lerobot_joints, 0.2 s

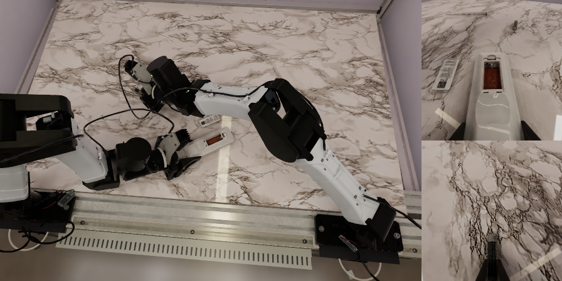R joints 58 151 115 1 -5 -3, 353 183 16, 37 74 -57, 89 -45 0, 9. L joints -69 119 27 69 -8 -4, 180 16 12, 48 -80 -37, -86 -51 0, 51. Camera -104 -57 716, 41 4 -91, 8 -100 0
{"right_j1.pos": 58.2, "right_j2.pos": 150.8, "right_j3.pos": 114.7, "right_j4.pos": 1.5, "right_j5.pos": -4.7, "right_j6.pos": -2.8, "right_grip.pos": 9, "left_j1.pos": -69.3, "left_j2.pos": 119.1, "left_j3.pos": 27.4, "left_j4.pos": 69.2, "left_j5.pos": -8.3, "left_j6.pos": -3.7, "left_grip.pos": 54}

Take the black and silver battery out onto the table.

{"right_j1.pos": 58.3, "right_j2.pos": 150.7, "right_j3.pos": 114.1, "right_j4.pos": 1.9, "right_j5.pos": -4.5, "right_j6.pos": -2.8, "right_grip.pos": 38, "left_j1.pos": -69.6, "left_j2.pos": 118.6, "left_j3.pos": 27.5, "left_j4.pos": 68.4, "left_j5.pos": -7.3, "left_j6.pos": -3.7, "left_grip.pos": 11}
